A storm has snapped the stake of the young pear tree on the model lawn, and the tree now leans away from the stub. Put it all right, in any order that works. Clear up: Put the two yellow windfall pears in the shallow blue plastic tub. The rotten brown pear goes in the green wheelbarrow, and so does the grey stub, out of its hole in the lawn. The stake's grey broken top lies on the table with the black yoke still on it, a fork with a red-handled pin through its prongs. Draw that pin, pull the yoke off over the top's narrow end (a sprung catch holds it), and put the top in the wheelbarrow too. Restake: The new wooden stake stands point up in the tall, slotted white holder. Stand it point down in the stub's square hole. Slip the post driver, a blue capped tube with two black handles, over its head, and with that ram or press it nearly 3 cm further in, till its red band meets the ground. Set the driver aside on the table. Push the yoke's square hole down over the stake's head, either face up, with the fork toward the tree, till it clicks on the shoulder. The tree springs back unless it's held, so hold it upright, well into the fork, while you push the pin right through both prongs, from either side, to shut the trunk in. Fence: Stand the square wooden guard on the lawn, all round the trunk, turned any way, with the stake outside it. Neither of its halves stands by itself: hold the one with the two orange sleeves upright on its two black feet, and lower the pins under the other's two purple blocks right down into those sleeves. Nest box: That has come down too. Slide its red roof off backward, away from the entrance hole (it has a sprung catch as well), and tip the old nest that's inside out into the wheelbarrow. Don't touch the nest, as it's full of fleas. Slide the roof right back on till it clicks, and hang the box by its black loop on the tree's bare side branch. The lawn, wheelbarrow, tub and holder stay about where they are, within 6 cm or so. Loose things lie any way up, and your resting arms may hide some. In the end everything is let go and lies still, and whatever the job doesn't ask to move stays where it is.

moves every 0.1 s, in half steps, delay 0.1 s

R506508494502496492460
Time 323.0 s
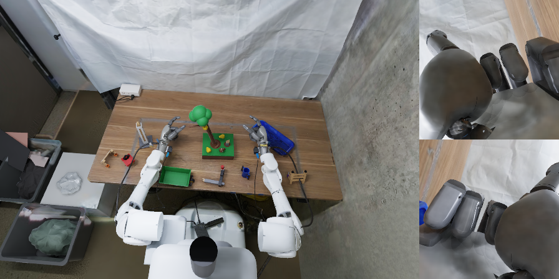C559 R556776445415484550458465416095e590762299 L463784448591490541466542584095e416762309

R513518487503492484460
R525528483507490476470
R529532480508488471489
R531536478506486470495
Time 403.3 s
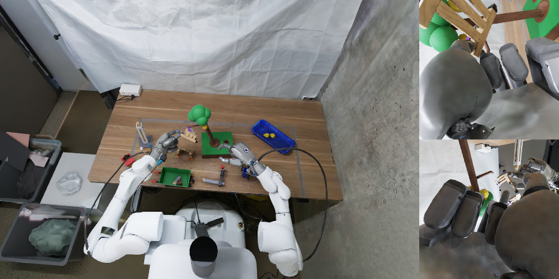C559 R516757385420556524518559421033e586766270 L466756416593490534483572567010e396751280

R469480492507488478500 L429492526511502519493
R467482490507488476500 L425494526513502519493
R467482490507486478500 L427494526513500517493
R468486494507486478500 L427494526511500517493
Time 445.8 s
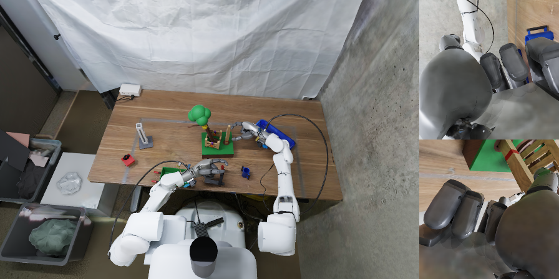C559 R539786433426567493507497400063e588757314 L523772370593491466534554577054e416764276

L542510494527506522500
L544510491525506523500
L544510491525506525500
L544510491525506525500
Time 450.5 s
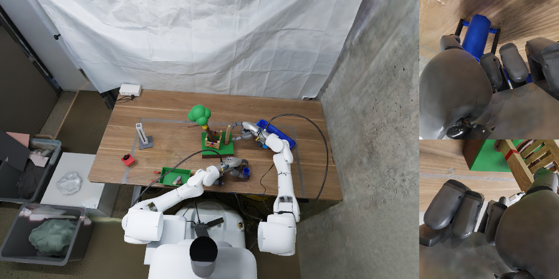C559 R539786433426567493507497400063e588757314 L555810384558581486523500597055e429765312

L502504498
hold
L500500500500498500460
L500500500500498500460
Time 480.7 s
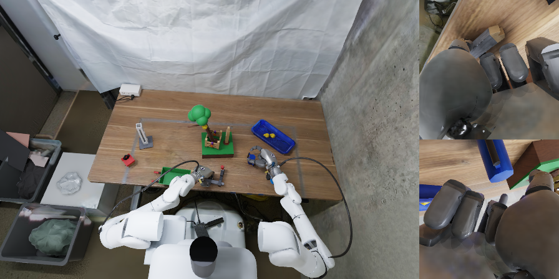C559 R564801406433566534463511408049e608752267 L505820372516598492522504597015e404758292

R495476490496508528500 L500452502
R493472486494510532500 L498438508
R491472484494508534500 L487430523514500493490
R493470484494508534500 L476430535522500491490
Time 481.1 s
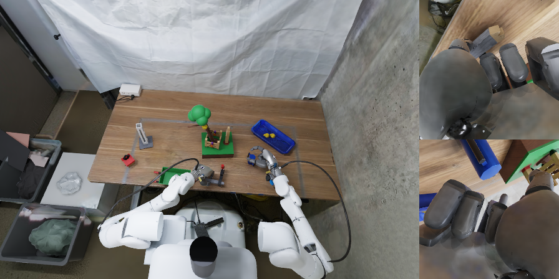C559 R563796404423553535458499409049e606753264 L505812372516598492523504597015e402756292

R491474486494508532500 L462438538525500491490
R483476487494508530500 L460444540529502488490
R485482491495506522500 L464458534524502493490
R463482490495506522500 L460460532524500493490
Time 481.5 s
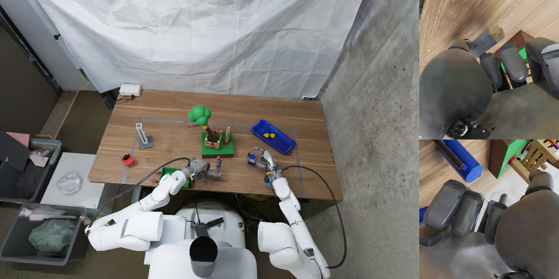C559 R560791402415537537455486412049e603754260 L498801379524597509523486596015e394749289

R443478491496508526500 L460450536527500490490
R437480492495506524500 L462458532524500493490
R435482490495504522500 L470464530522500493490
R431480492495506524500 L474464532524502493490
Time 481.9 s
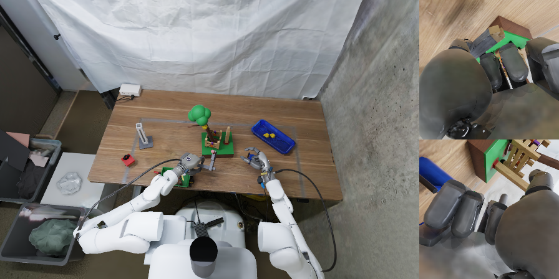C559 R551787400412525540454476415049e598757257 L492793385530592524521469593015e388741285

R425480490495504524500 L474466534524502493490
R425480490495504524500 L490474533524500493490
R425478492496506526500 L508480534524500491490
R425478492496506526500 L520482529521502489490
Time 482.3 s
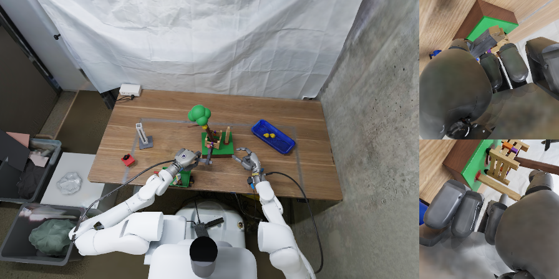C559 R538783399411512543455466417049e591761255 L488787392535585539519453586015e387740284

R427480490495506524500 L530480536527502488490
R435482492497504522500 L536480542531502488490
R456488495497502514500 L530488526520502491490
R480494499498502506500 L525490525516500491490
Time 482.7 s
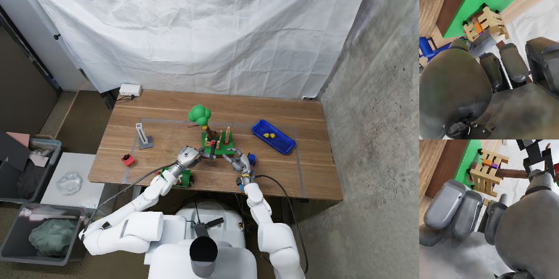C559 R526780397411500546458457420049e583764253 L494784399541574553516437576015e392747285

R494496500 L526484527520500491490
R498498500 L525488523518502491490
L519490519514502495490
L513492513510502497490
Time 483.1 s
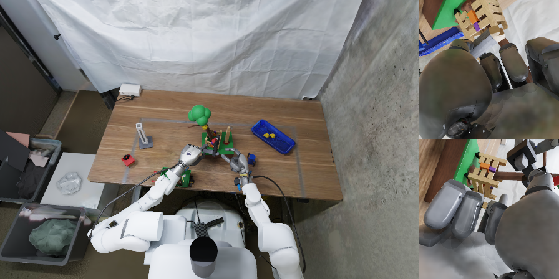C559 R524779397411499547459456420049e581764253 L498783403545566561513428568015e398753287

L513490511508500496490
L513490511508500496490
L513488511510502495490
L511488513510502497490
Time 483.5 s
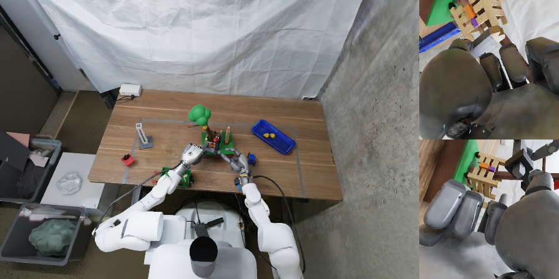C559 R524779397412499547459456420049e581764253 L500782405547561564511424564015e400755289

L513490511510500497490
L513490509508500496490
L506494504
L502494502
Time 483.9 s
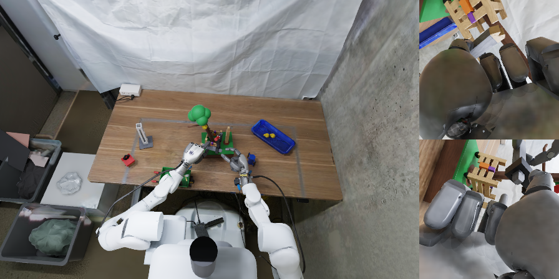C559 R524779397412499547458456420049e581764253 L502781407548557567510421561015e403757290

L502492500
L502492500
L502492500
L502494500
L502494502
L502496502
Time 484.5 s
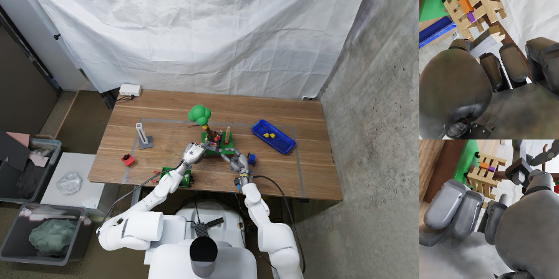C559 R524779397412499547458456420049e581764253 L502781407548557567510421560015e403757290

hold
hold
hold
R488500507498500502500
R479500511496500502500
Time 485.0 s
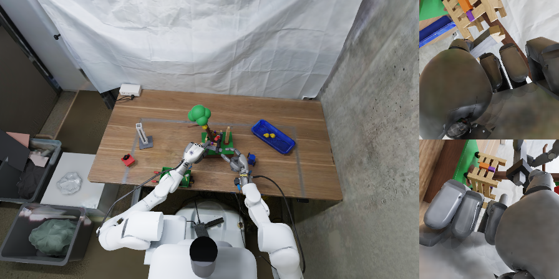C559 R524779397412499547458456420049e581764253 L502781408548557567510421560015e403757291

R473500516494500504500
R475496515494500504500
R479494513
R484494509498500502500
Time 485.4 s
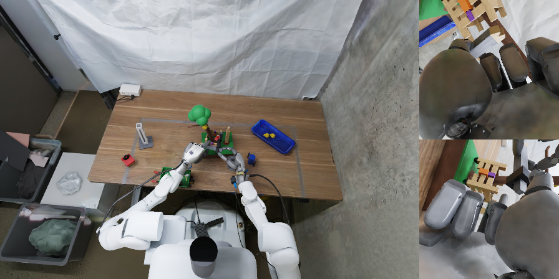C559 R520780400412499547459452422049e578766256 L502780408548557567510421560015e403757291

R486498509496500502500
R486500509
R484496509498500502500
R486498509498500504500
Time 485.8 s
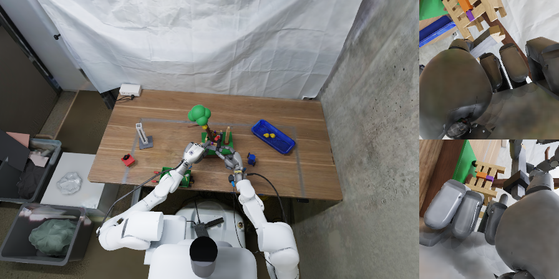C559 R517779401412499547460450423049e577767258 L502780408548557567510421560015e403757291

R490500507
R496500504
R500500502498500500460
R500500500498500500460
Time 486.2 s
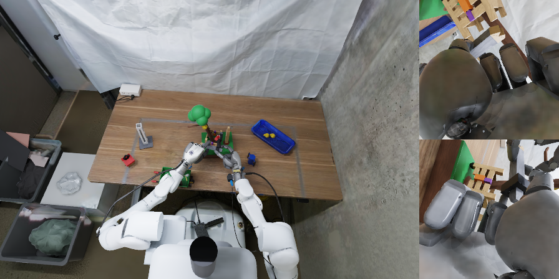C559 R515779402412498547460449424041e576767259 L502780408548557567510421560015e403757291

R500498500500500500471
R500498500500500500471
R500498500500500500471
hold
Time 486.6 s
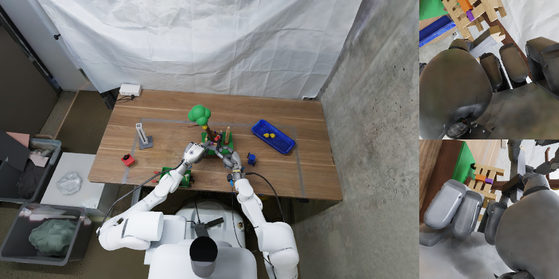C559 R515779402412498547460448424032e576767259 L502780408548556567510421560015e403757291

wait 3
R506498500 L494500500
R510498497 L490502503
R516498495 L484504505
R520500495 L480508509
R518502497 L479508511
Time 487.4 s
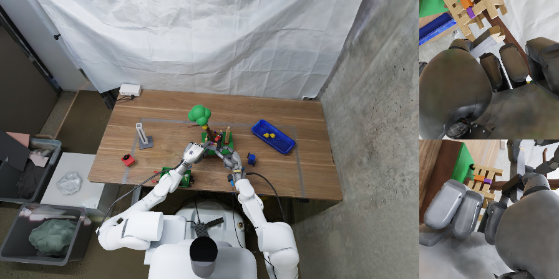C559 R516779401411497546462448424032e576767258 L502780407550556566510420559015e403757291

R520502499 L473510516
R526500499 L465510520500494504490
R526500501 L465510522500494504490
R528498502 L461512526498492504490
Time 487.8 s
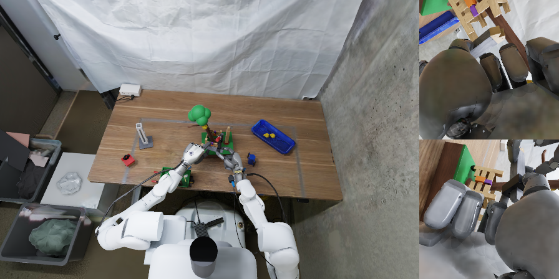C559 R516779400411497545463447424032e577767257 L503780405552555565511420559015e402756291

R530498502502506496490 L456512531498492504490
R530498504502506496490 L456510533500490504490
R500500500500500500490 L500500500500500500490
R500500500 L500500500
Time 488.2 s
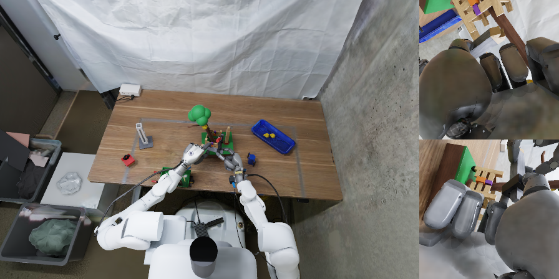C559 R517779399411497545463447424032e578766256 L503780405553555564511421560015e401756291

L496502504
L494502504
L494502504
R508500498 L490502505
R512500495 L486504507
R518498495 L479504511
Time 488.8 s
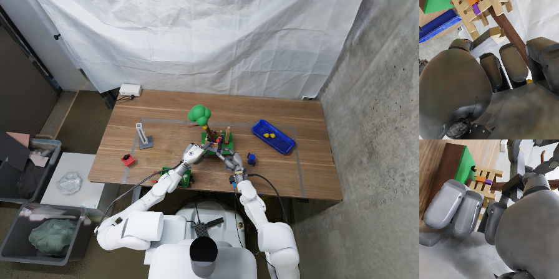C559 R517778398411497545463447423032e578766256 L503779405554555564511421560015e401756291

R522498495 L473506516
R520500497 L471508518
R524500499 L465510524500494504490
R528500498 L460510528500494504490
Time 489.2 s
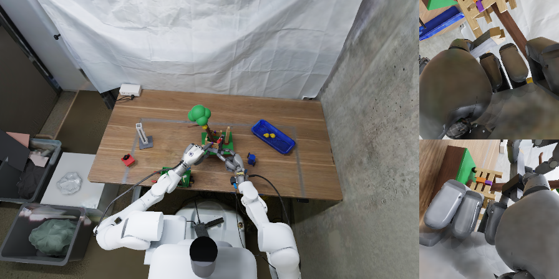C559 R518778397410497544465447423032e579765255 L504779403556555562512421560015e401755291

R528498500 L458510532500492504490
R530498502 L452512537500490504490
R516498497 L481504511
R508502496 L492502502
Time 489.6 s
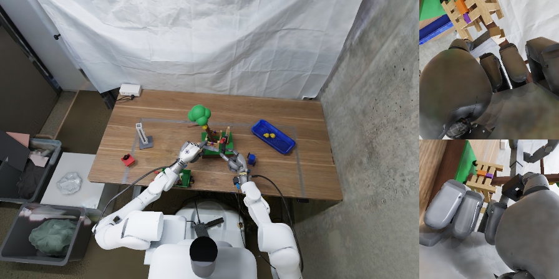C559 R522777397411497545463447424032e580765253 L497780408553556564511421560015e400754292

R504502498 L496502502
hold
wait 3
R508494506502496492490 L484504495498498502490
R517488513503490484490 L466508494496496502490
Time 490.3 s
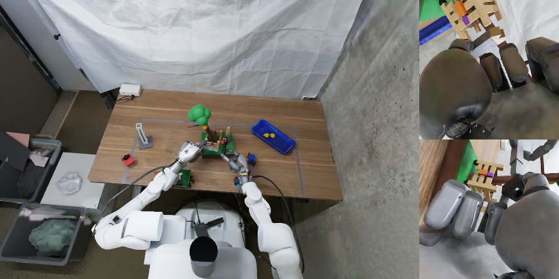C559 R523778396411498545463448423032e582764254 L496781408553556564511421560015e399753291

R525480523505488478490 L451516479492490504490
R530474526507488476490 L444522465488488507490
R527476522507488478490 L449524455486488507490
R525478523505488478490 L447524455486488509490
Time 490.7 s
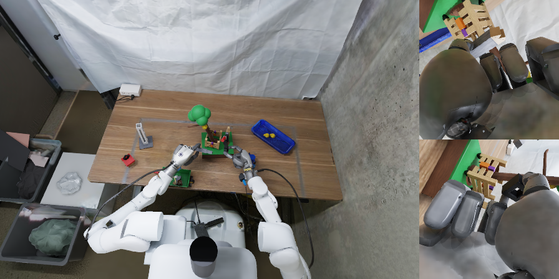C559 R527775399408509537463454419032e589763259 L487784404547561564510425565015e394749286

R525480523505488478490 L447524451484486507490
R525476525507488478490 L445524451484486507490
R519482517505492486490 L468516466490492505490
R519484517503492484490 L466516466490492507490
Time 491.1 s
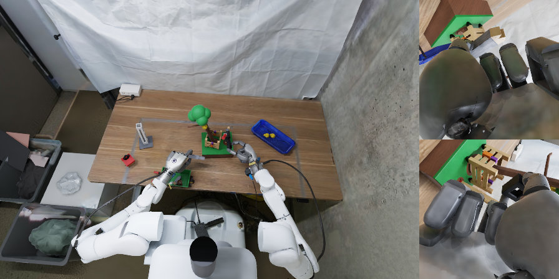C559 R531772403407521530464462415032e597760266 L477788396538569561507432573015e388741277

R519486517503490480490 L454518461486488507490
R525478525505490478490 L445524451484486507490
R517482517505494486490 L466516466490492505490
R519484517505494486490 L466516466488492507490
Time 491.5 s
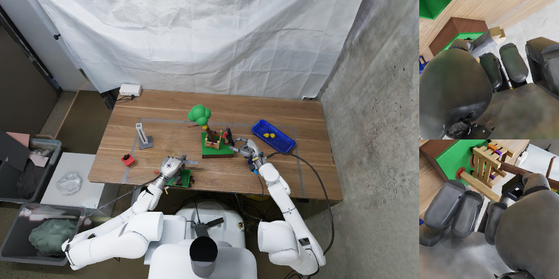C559 R534769405408532524465468412032e604756272 L468792389530576558504438579015e385734272

R521486517503490482490 L454518461486488507490
R527480524505488478490 L447522451484486507490
R521484519505494486490 L466518466490492505490
R521484521505492484490 L468520468490492507490
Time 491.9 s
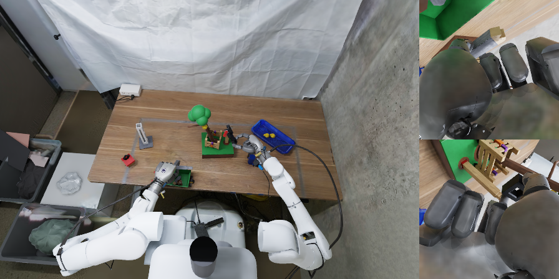C559 R538766408411541519468473409032e609752277 L460795382523581553500445584015e382727267

R523482521503488478490 L456526464488488507490
R527478524505490478490 L458526462488488507490
R522478529507488476490 L470538474490492505490
R518482529506484470490 L483548483494496502490
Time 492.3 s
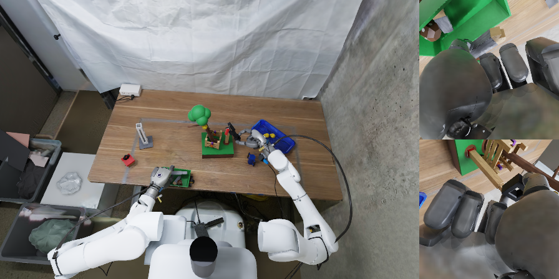C559 R542764411416553513472479406032e614746284 L452800376516586549496451587015e382724263

R506482534508482465490 L489550491
R492484537508480465490 L498544496
R482490535506480468490 L502524500
R480488537508482467490 L500512498
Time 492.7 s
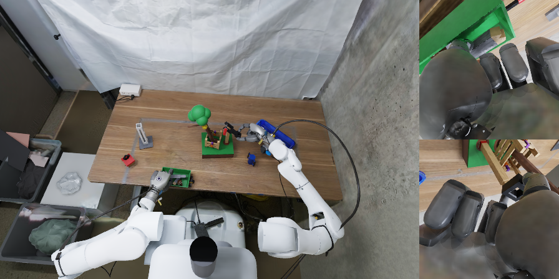C559 R542763416429570505481488403032e618738295 L451808374515587548496452588015e383727263

R478488537508482467490 L500504498
R476488535508480467490
R478486537508480469490
R476484537508480469490
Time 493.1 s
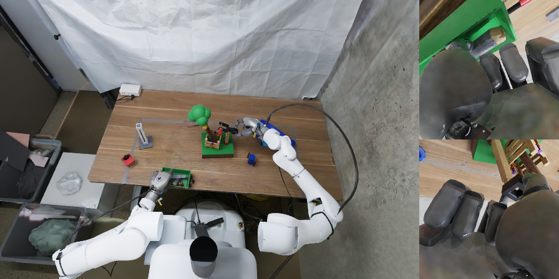C559 R538762422447585500493495400032e617732308 L451809374515587548496452588015e383727263

R474486538508482467490
R472486536506482470490
R479488523505488482490
R485492521505490486490
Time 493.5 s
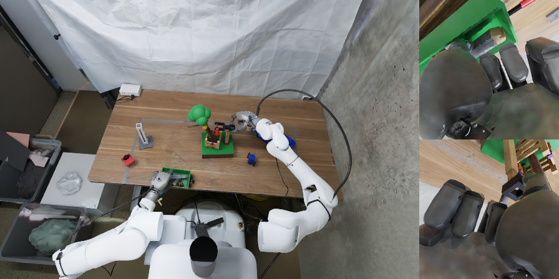C559 R534761428465594498504499400032e614728320 L451809374515587548496452588015e383727263

R487500519503490484490
R483500519503490484490
R487496515503494490490
R492502508502496496490
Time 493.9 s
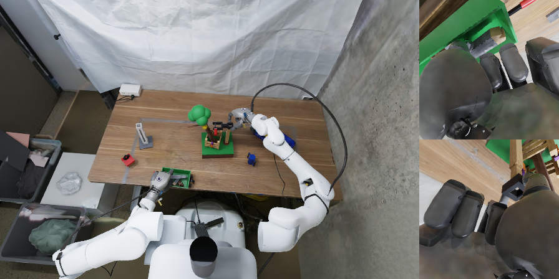C559 R533762431476597498511500401032e611726326 L451809374515587548496452588015e383727263

R496510506502498496490
R496514506
R492514504502498498490
R496508504
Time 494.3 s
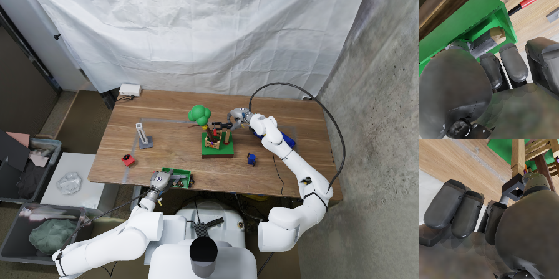C559 R532763432478598498512501401032e610726327 L451809374515587548496452588015e383727263

R498504502
hold
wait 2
R496506502498500500490 L500502500500500500518
R494510502 L500502500502500500518
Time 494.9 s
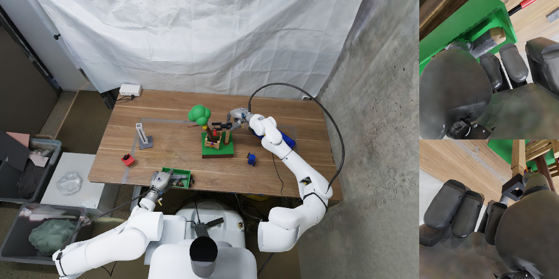C559 R532764432479598498513501401032e610726327 L451809374515587548496452588015e384727263

R496508500 L500502498500500500514
R498508500
R500512500
R500514500
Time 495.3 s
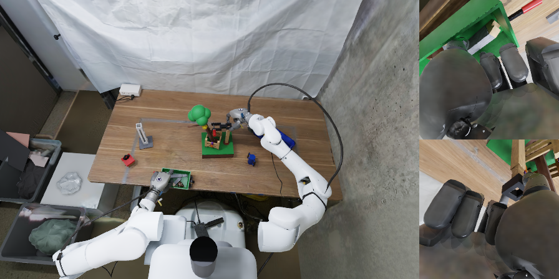C559 R531766433478598498513501401032e609727327 L451810374514587547496453588028e384728263

R498516498
R498516500
R498516498
R500516498498502500490
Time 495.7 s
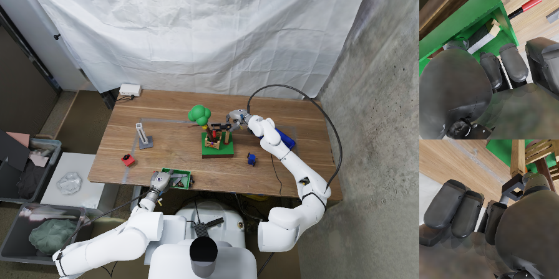C559 R531768433478598498513501401032e609728327 L451809374514587548496453588028e384728263

R500518498
R500522496
R502518496
R502518496
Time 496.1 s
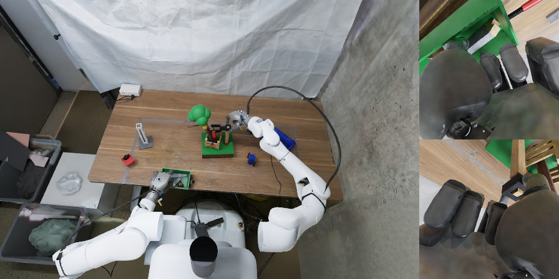C559 R531770433478598498512501401032e609728327 L451809374515587548496452588028e384728263

R502518496
R502522494496500498490
R502518494
R502516494
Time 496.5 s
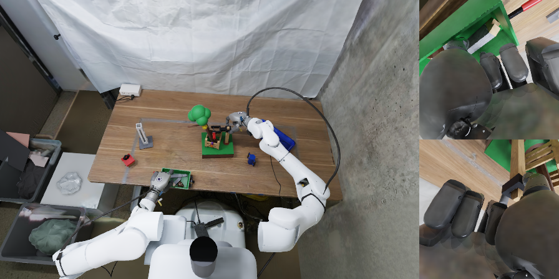C559 R531773432479598497512500401032e609729326 L451809374515587548496452588028e384728263

R500514496
R500518494
R502518494
R502524492496500498490
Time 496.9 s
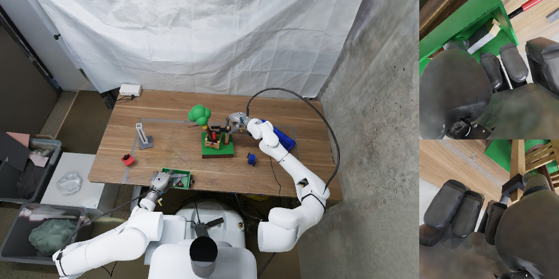C559 R531774433479598498512500401032e609729326 L451809374515587548496452588028e384728263

R503528490494500498490
R500500500500500500490
hold
hold
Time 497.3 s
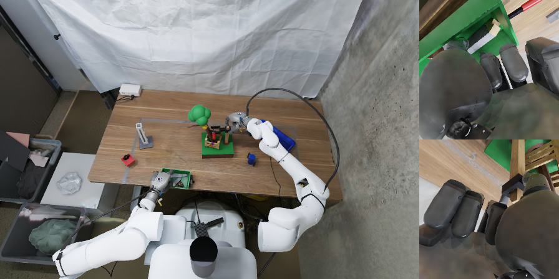C559 R531774433479598498512501401032e608730326 L451809374515587548496452588028e384727263

hold
L500486500
L500472500
R500504498500500500529 L502456504502500500508
R500504498500500500529 L504450504502502500508
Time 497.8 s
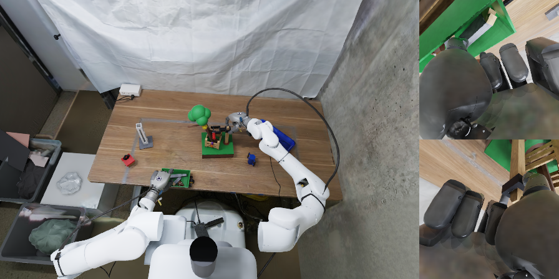C559 R531774433478598498512501401032e608730326 L451806374515587548496452588030e383726263

R504488500500500500523 L521454521510508501505
R508470502 L536462536518514503500
R508448506500500502492 L547474547524518505500
R508434508502500502491 L551482551524520505500
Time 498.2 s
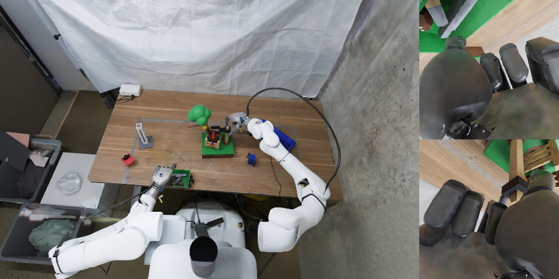C559 R531772432479598496512499401054e609729326 L456797379517582554503445583035e382725266

R504446508 L536490538516514503500
R486442507502502508500 L536484536518514503500
R470438502499504514500 L544480540522516505500
R470442504501504514500 L536482536516512503500
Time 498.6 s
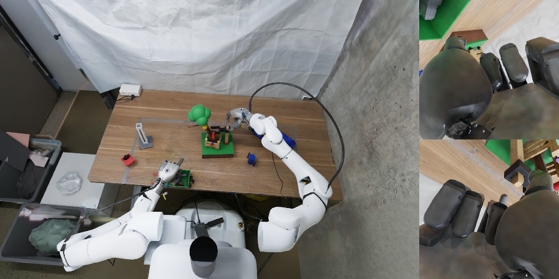C559 R531762432475597496511499401048e609726328 L465794386522574563514433573035e383731272

R454454501501502516500 L534478530514512503500
R436466498499504518500 L538472528516514507500
R424470496499504522500 L540468530518514507500
R420480495499502524500 L542466532518516507500
